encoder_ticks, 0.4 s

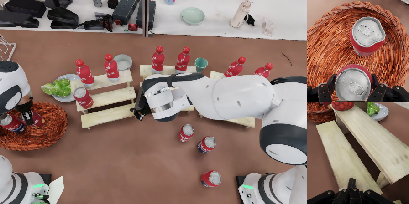R joints 49 34 10 -108 115 169 -133, 370 75 75, 14 70 -70, 98 -20 0, 0. L joints 28 -13 -32 -164 13 142 -135, 309 569 94, -17 26 -95, 85 53 0, 67. Camera -4 12 938, 44 -5 -90, 0 -100 5
2607,2434,2167,815,3352,3976,533,0,2361,1906,1688,187,2197,3669,514,67

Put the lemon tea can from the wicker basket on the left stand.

2607,2434,2167,815,3352,3976,533,0,2244,1758,1699,188,2058,3523,580,27
